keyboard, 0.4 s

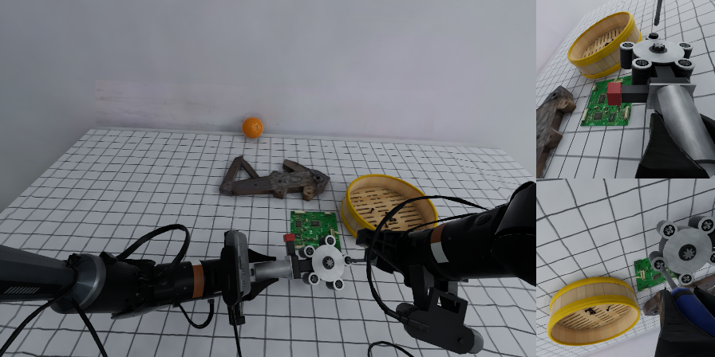R 184 341 193, -15 88 44, -94 -26 20, 20. L 19 423 213, 86 39 34, 13 46 -88, 29. Camera 512, 3 68 74, 100 -4 0

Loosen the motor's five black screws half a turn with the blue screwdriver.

R> a14 r3 w2 k4 e19 j10 x20 L> x29
